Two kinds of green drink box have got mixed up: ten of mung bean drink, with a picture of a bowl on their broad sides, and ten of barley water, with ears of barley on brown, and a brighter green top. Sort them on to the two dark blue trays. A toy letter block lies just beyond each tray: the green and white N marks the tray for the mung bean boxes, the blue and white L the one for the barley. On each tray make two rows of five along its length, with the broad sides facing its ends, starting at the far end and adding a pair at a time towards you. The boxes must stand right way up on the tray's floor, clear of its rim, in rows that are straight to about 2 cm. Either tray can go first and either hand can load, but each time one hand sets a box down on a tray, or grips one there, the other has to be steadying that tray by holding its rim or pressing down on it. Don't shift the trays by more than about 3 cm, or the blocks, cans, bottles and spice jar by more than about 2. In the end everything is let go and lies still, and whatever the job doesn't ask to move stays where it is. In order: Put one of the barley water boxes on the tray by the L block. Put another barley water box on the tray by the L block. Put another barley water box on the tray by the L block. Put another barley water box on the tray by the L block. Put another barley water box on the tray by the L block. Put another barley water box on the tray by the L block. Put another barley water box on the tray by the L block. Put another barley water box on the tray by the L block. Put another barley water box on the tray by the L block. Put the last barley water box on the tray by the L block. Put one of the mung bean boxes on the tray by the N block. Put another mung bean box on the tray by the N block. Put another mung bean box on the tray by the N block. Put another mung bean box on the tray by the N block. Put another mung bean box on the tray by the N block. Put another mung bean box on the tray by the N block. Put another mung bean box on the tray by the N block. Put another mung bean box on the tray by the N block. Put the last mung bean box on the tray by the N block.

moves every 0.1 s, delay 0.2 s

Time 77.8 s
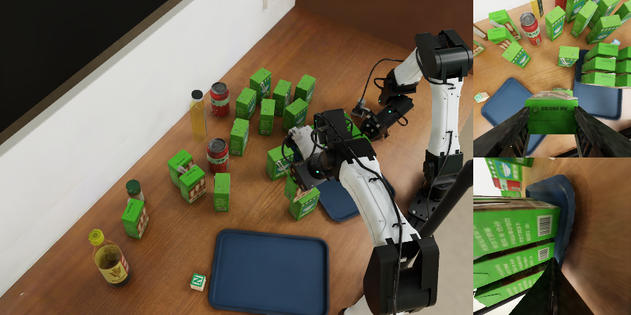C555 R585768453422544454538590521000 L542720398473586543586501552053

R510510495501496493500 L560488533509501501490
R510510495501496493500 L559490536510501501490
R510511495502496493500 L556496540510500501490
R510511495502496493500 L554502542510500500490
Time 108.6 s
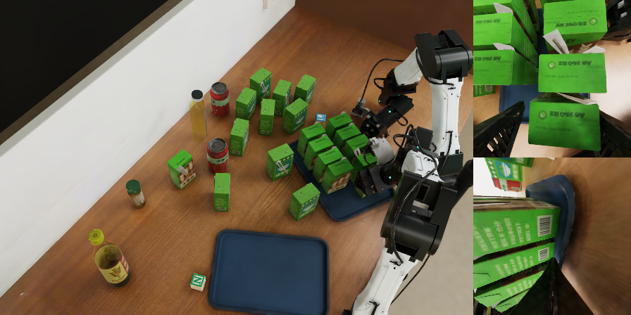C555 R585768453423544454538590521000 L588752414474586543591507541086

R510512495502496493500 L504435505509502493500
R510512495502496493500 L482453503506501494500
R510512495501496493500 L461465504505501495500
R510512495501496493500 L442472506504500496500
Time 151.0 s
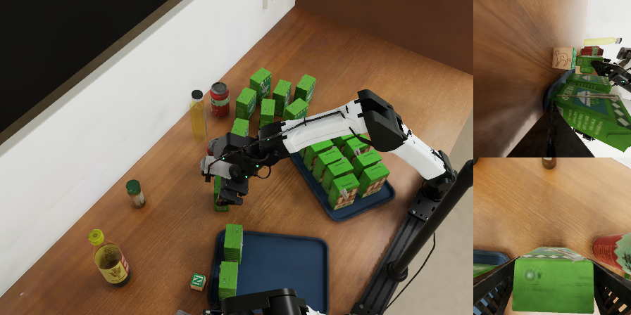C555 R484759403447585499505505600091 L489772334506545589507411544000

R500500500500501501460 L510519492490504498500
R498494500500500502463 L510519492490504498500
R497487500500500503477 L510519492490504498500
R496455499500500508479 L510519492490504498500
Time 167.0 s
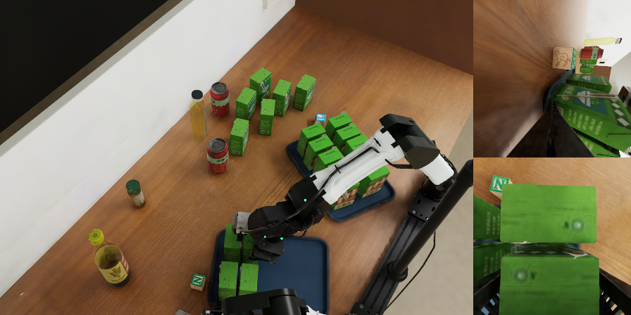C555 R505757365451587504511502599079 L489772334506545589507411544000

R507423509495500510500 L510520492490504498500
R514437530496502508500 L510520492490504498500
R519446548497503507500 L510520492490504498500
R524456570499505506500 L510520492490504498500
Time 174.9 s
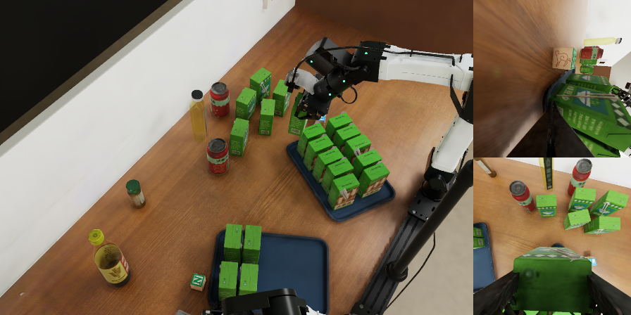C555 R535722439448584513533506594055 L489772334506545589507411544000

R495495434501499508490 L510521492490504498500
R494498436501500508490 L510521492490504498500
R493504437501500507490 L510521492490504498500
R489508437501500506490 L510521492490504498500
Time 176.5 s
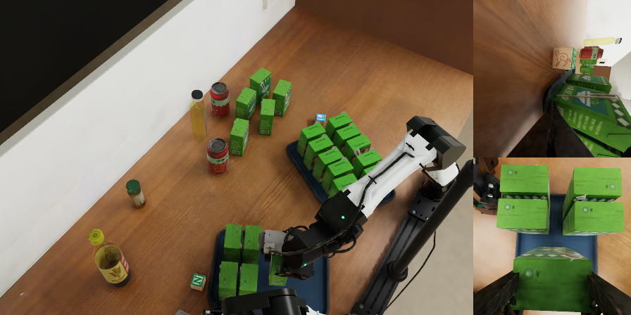C555 R519753345449586502510503599055 L489772334506545589507411544000

R480489490498503508490 L510520492490504498500
R483492496499503507490 L510519492490504498500
R483491497499502508490 L510519492490504498500
R483489497499502508490 L510519492490504498500
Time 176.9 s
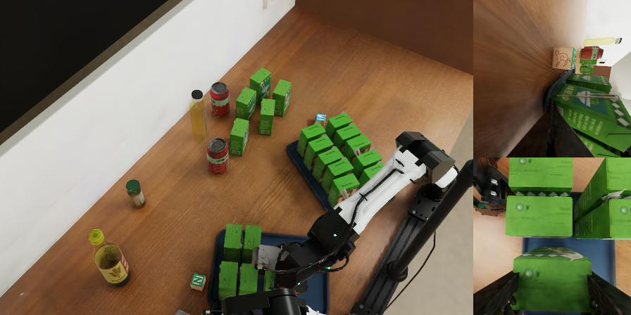C555 R516758342449586503511503599055 L489772334506545589507411544000

R487496498499501505490 L510519492490504498500
R492505499500501502490 L510519492490504498500
R492504500 L510519492490504498500
R493504500 L510519492490504498500
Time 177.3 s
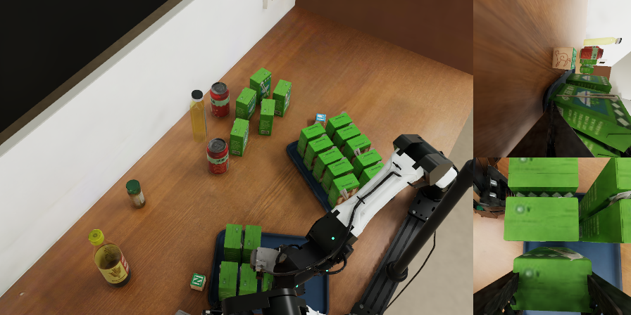C555 R515758341447585502511504599055 L489772334506545589507411544000

R493504500 L510520492490504498500
R493504500 L510520492490504498500
R493504500 L510520492490504498500
R494504500 L510520492490504498500
R495503501 L510521492490504498500
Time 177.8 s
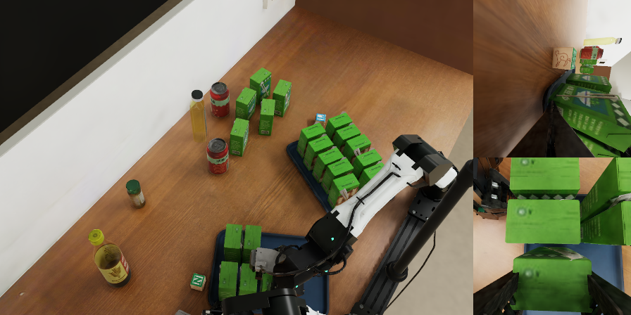C555 R514758340447584502511504599056 L489772334506545589507411544000

R495503500 L510521492490504498500
R497503501 L510521492490504498500
R497503501 L510521492490504498500
R497503501501500501535 L510521492490504498500
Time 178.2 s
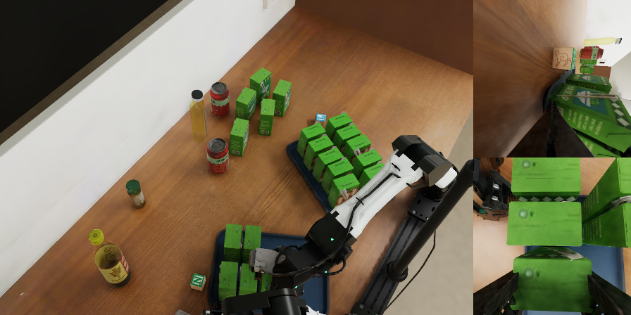C555 R514758340446584502511505599056 L489772334506545589507411544000

R497502500501500501535 L510521492490504498500
R496474498499500503524 L510521492490504498500
R493439495496500507500 L510521492490504498500
R492420493495500509500 L510521492490504498500
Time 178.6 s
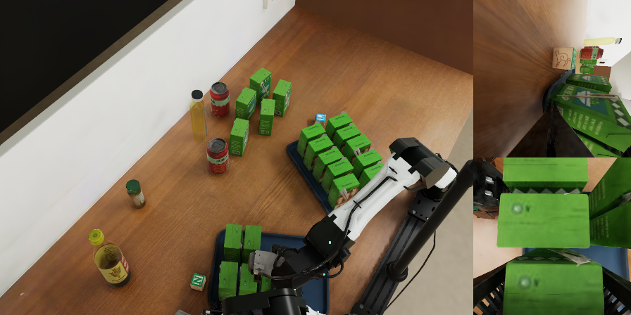C555 R514762341448586504511502599089 L489772334506545589507411544000

R494412494494501510500 L510521492490504498500
R498414501494501510500 L510520492490504498500
R499417506494500510500 L510520492490504498500
R499431526494500507500 L510520492490504498500
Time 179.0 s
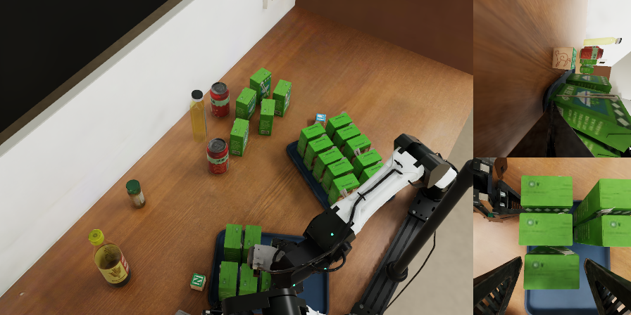C555 R514748341448585504512502599089 L489772334506545589507411544000

R497443546495500505500 L510520492490504498500
R495454566496501503500 L510520492490504498500
R496465578497501501500 L510519492490504498500
R496473577498500500500 L510519492490504498500
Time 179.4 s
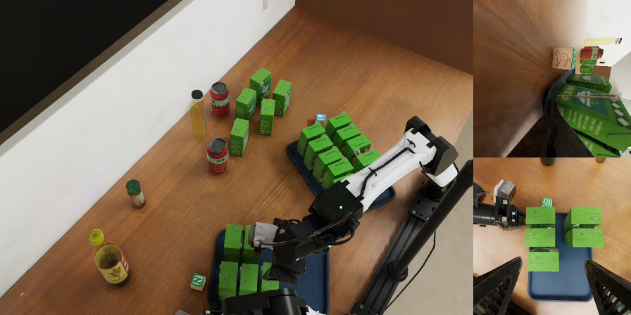C555 R512735352446584504515505599089 L489772334506545589507411544000

R497475574498498500500 L510519492490504498500
R495474571498498501500 L510519492490504498500
R494472571497497503500 L510519492490504498500
R492482570498497501500 L510519492490504498500
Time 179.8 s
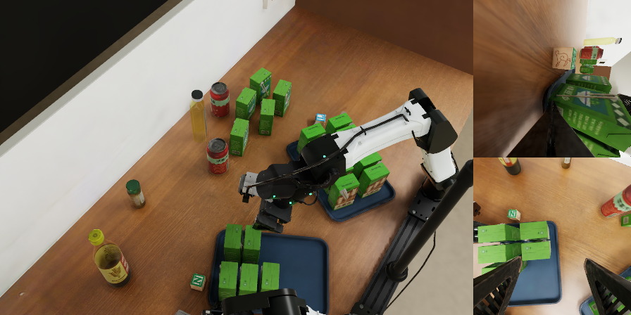C555 R507733381450586507522505597089 L489772334506545589507411544000

R491493570498497499500 L510518492490504498500
R490494569498497499496 L510518492490504498500
R487495568498497499500 L510518492490504498500
R486496568498497499500 L510518492490504498500
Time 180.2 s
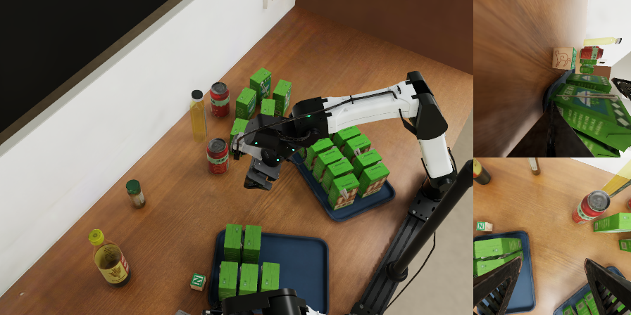C555 R503734409452587509527505596088 L489772334506545589507411544000

R485495568498496500500 L510518492490504498500
R484494567498496501500 L510518492490504498500
R484495566498496502500 L510518492490504498500
R486496554499495503500 L510518492490504498500
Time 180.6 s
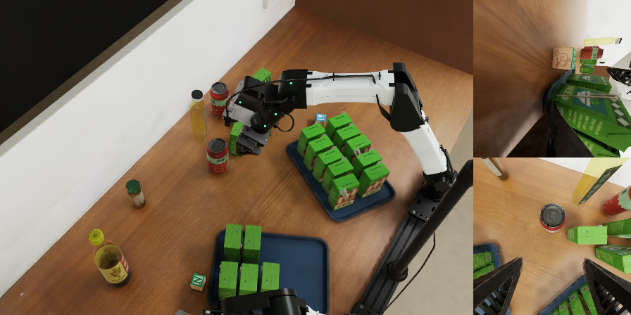C555 R499737436457590511532504595086 L489772334506545589507411544000

R489497543500495503500 L510518492490504498500
R494504520500495502500 L510518492490504498500
R496511503500495502500 L510518492490504498500
R497506495499495502500 L510517492490504498500
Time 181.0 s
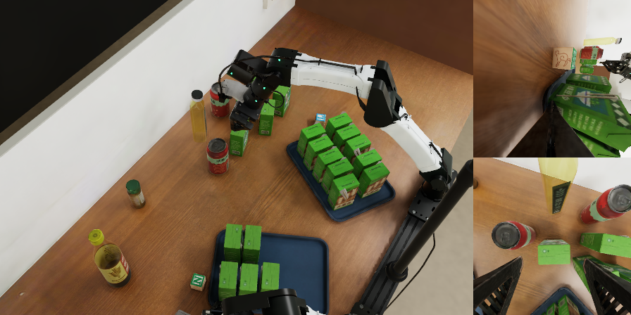C555 R496741454458590512533503594086 L489772334506545589507411544000

R503503492498496499500 L510517492490504498500
R501493492498496501500 L510517492490504498500
R501493492498496501500 L510517492490504498500
R500493492498497501500 L510517492490504498500
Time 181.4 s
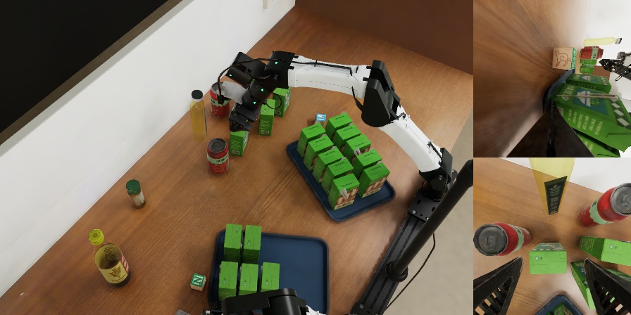C555 R496744455458590512532503595086 L489772334506545589507411544000

R500493492498497501500 L510517492490504498500
R501492494499498502500 L510517492490504498500
R500492497 L510517492490504498500
R501492498 L510517492490504498500
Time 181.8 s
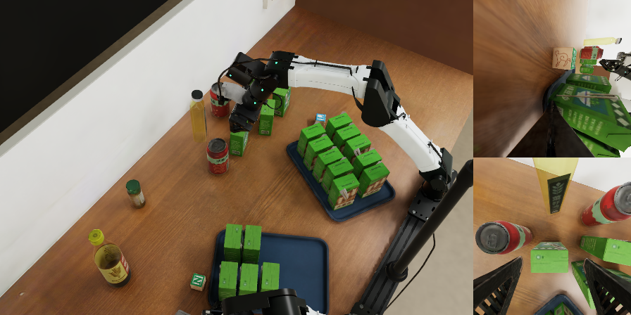C555 R496745454458590510530504595086 L489772334506545589507411544000

R499487499 L510517492490504498500
R499487500 L510517492490504498500
R499487501 L510517492490504498500
R499490501 L510516492490504498500
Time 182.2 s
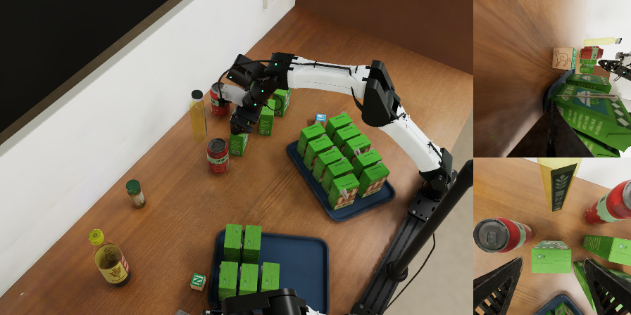C555 R496745453458590508530505595086 L489772334506545589507411544000

R500496500 L510516492490504498500
L510516492490504498500
R501504500 L510517492490504498500
R500503500 L510517492490504498500
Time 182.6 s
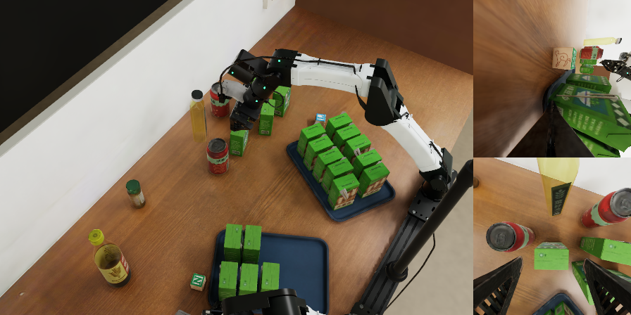C555 R496742453456589509530505595086 L489772334506545589507411544000

R500502500 L510517492490504498500
L510517492490504498500
L510517492490504498500
R500502500 L510517492490504498500
R500502501 L510517492490504498500
L510517492490504498500
L510517492490504498500
L510517492490504498500
R499497499501500501500 L510517492490504498500
R499492498501500504500 L510517492490504498500
R500518497500500501500 L510517492490504498500
R502541496499500498500 L510517492490504498500
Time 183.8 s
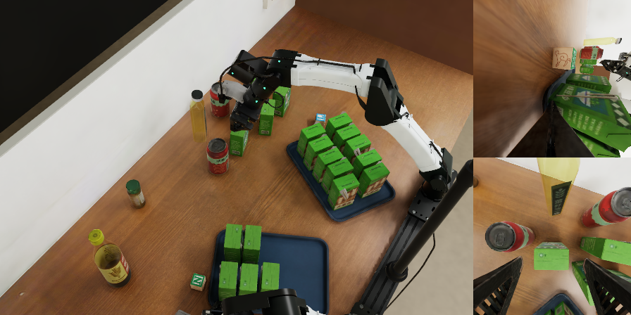C555 R495743454455589510529505595086 L489772334506545589507411544000

R503543496499500496500 L510517492490504498500
R505537496499500496500 L510517492490504498500
R501522497 L510517492490504498500
R502517496499499497500 L510517492490504498500
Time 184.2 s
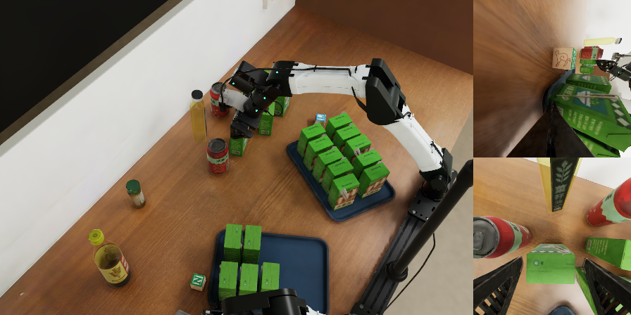C555 R495752454454588510529505595086 L489772334506545589507411544000

R501511496 L510518492490504498500
R501511497 L510518492490504498500
R501511497 L510518492490504498500
R500511497 L510518492490504498500
R501510497 L510518492490504498500
R501510497 L510518492490504498500
R501510499 L510518492490504498500
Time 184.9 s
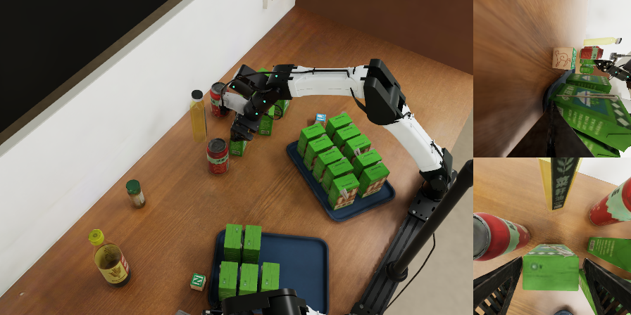C555 R496754453455589510529505596086 L489772334506545589507411544000

R501509500 L510518492490504498500
R501506500 L510518492490504498500
L510518492490504498500
L510519492490504498500
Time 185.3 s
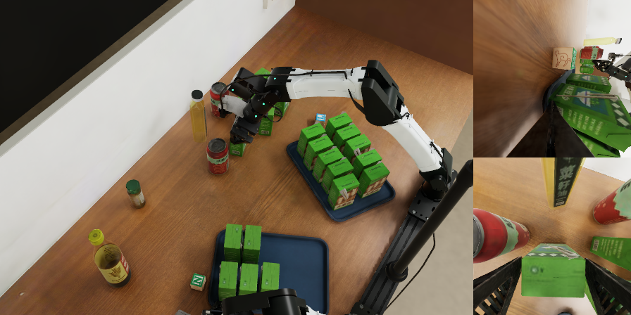C555 R496757453456590509529505596086 L489772334506545589507411544000

R500498500 L510519492490504498500
R500498500 L510519492490504498500
R500498500 L510519492490504498500
L510519492490504498500
L510519492490504498500
L510519492490504498500
R500498500 L510519492490504498500
L510519492490504498500
L510519492490504498500
L510519492490504498500
L510519492490504498500
L510519492490504498500
R500499500500500500460 L510519492490504498500
R500499500500500500460 L510519492490504498500
R498493501500500502469 L510519492490504498500
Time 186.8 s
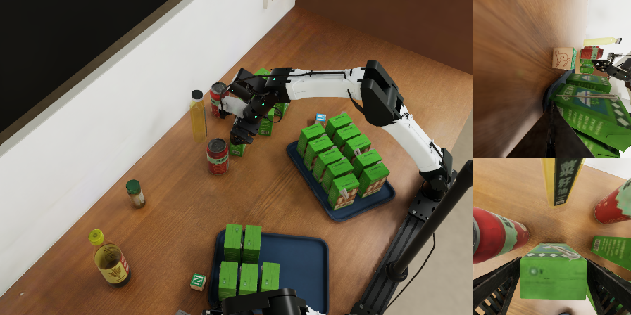C555 R496757453457590509529505596066 L489772334506545589507411544000

R496487501501500504477 L510519492490504498500
R496454499502500508478 L510519492490504498500
R496421497504500512479 L510519492490504498500
R507415480504500512479 L510519492490504498500
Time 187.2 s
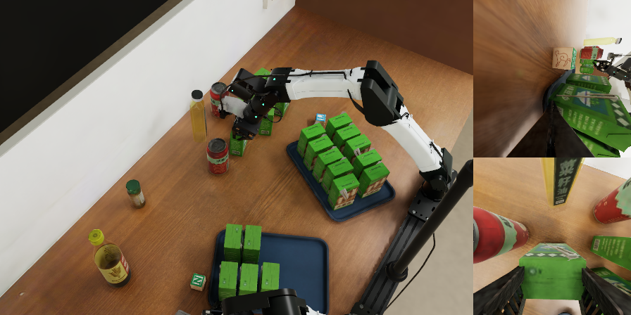C555 R496757453457590509529505596056 L489772334506545589507411544000

R510410467504499514490 L510519492490504498500
R518422448503498513490 L510519492490504498500
R525444437502498510490 L510519492490504498500
R527468432500499506490 L510519492490504498500
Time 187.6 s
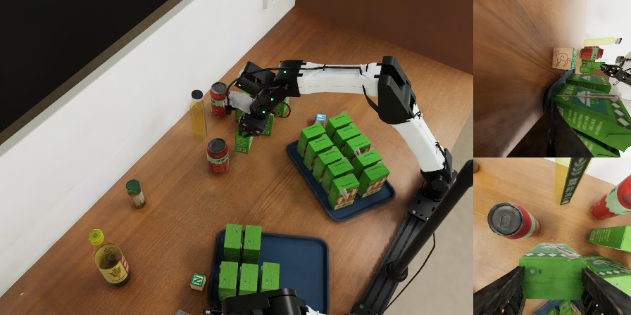C555 R502740442454588508525505597056 L489772334506545589507411544000

R527478431500500505490 L510520492490504498500
R523480432500500505490 L510520492490504498500
R521476433500501507490 L510520492490504498500
R518474434500501508490 L510520492490504498500
